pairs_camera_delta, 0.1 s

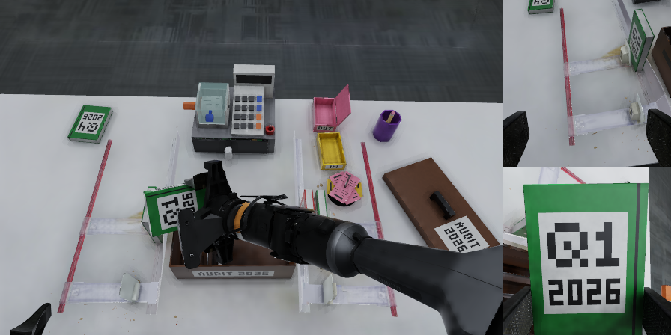R -95 63 596, -62 -9 78, -10 -98 -19, 74. L -313 182 449, 4 -31 95, 99 14 0, 86. Camera 692, 0 -54 -84

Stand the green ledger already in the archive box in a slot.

R: position x=+2 y=-3 z=-16 rotation rx=+9.1 ry=-6.8 rz=-7.1 grip=-10 | L: position x=+31 y=-27 z=-8 rotation rx=-6.0 ry=+7.9 rz=+3.3 grip=-42
